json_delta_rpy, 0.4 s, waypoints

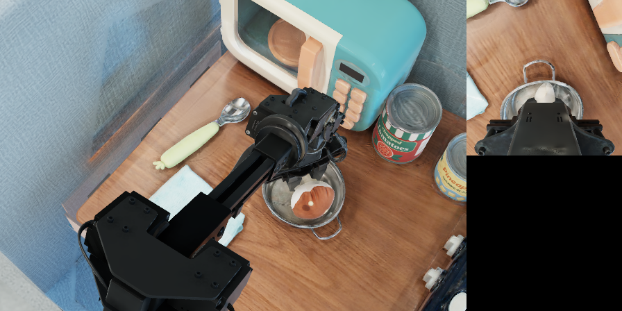R 389 50 37, 2 -1 -100, 89 -45 2, 19. Camera 85 -103 770, 33 28 -90, 65 -76 0

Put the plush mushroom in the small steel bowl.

{"arm": {"position": {"x": -2.4, "y": 0.6, "z": -11.6}, "rotation": {"roll": 0.1, "pitch": 0.5, "yaw": 0.1}, "grip": 0.30}}
